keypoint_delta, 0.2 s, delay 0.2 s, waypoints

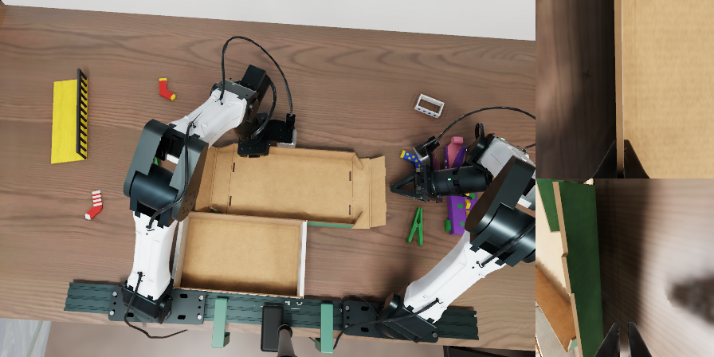R 311 888 266, -76 64 7, 64 76 -2, 5. L 2 902 369, 32 95 -7, -7 -5 -100, 3. Camera 925, 1 95 31, 100 -1 0

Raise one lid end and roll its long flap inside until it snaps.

R497503496501501497495495495 L497520491495499487494501478
